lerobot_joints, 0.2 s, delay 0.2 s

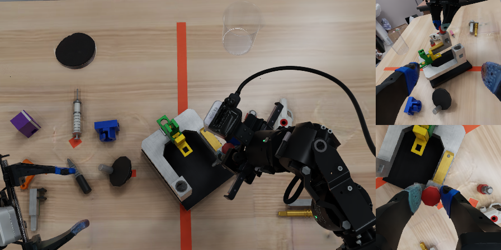R joints 20 29 -30 91 35 32 -64, 308 -74 121, 27 44 -86, 85 -53 -1, 22. L joints -20 -70 66 79 -9 -22 -63, 223 148 197, 27 -95 -16, -93 -21 -30, 69. Camera 129 -4 816, 30 -1 -95, -4 -100 0
{"right_j1.pos": 20.0, "right_j2.pos": 28.5, "right_j3.pos": -29.9, "right_j4.pos": 91.1, "right_j5.pos": 35.1, "right_j6.pos": 31.7, "right_j7.pos": -64.2, "right_grip.pos": 23, "left_j1.pos": -19.5, "left_j2.pos": -70.2, "left_j3.pos": 65.9, "left_j4.pos": 78.8, "left_j5.pos": -9.4, "left_j6.pos": -21.5, "left_j7.pos": -63.4, "left_grip.pos": 73}

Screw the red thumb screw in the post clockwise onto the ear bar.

{"right_j1.pos": 14.1, "right_j2.pos": 25.7, "right_j3.pos": -28.3, "right_j4.pos": 97.5, "right_j5.pos": 28.8, "right_j6.pos": 13.3, "right_j7.pos": -66.3, "right_grip.pos": 0, "left_j1.pos": -19.5, "left_j2.pos": -70.2, "left_j3.pos": 65.9, "left_j4.pos": 78.8, "left_j5.pos": -9.4, "left_j6.pos": -21.5, "left_j7.pos": -63.4, "left_grip.pos": 74}
